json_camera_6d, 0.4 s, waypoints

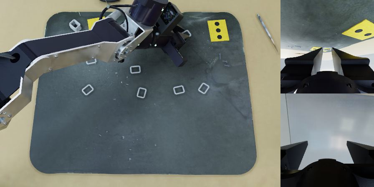R 356 -46 580, 18 -93 32, -98 -12 19, 88. L 102 -141 770, 67 -15 73, -51 -81 30, 19. Camera 706, -1 -35 -94
{"right": {"position": [0.356, -0.046, 0.580], "rotation": [0.137, 0.342, 0.930, -0.975, -0.119, 0.187], "gripper": 0.088}, "left": {"position": [0.102, -0.141, 0.770], "rotation": [-0.546, 0.574, 0.610, -0.509, -0.806, 0.303], "gripper": 0.019}}

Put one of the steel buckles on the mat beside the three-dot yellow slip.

{"right": {"position": [0.356, -0.046, 0.580], "rotation": [0.137, 0.342, 0.930, -0.975, -0.119, 0.187], "gripper": 0.088}, "left": {"position": [0.106, -0.143, 0.773], "rotation": [-0.549, 0.572, 0.610, -0.504, -0.808, 0.305], "gripper": 0.013}}
